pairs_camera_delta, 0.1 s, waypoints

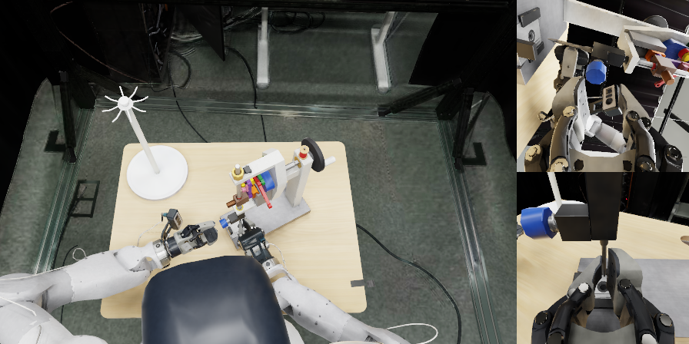R -51 154 1231, -48 -78 40, 87 -43 22, 4. L -132 162 1166, 88 -41 23, -11 -65 -75, 35. Camera 1255, 2 -44 -90

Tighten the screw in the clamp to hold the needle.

R: position x=+0 y=-4 z=-8 rotation rx=-0.3 ry=+0.1 rz=+0.0 grip=-4 | L: position x=+0 y=+0 z=+0 rotation rx=+0.3 ry=-0.5 rz=-0.2 grip=+1
